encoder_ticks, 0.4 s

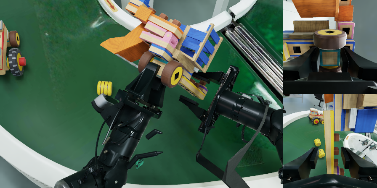R joints 14 104 -79 85 50 60, 418 -8 235, 39 87 -29, 90 -29 34, 51. L joints -47 85 -56 -36 -52 -73, 372 59 377, 89 -28 36, -24 39 89, 31. Camera 10 22 1019, 42 9 -90, 20 -98 0
2208,3232,1147,3014,2614,2732,51,1515,3017,1414,1638,1461,1216,31

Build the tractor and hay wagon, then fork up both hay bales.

2211,3228,1139,3015,2604,2735,0,1515,3016,1413,1636,1459,1220,0
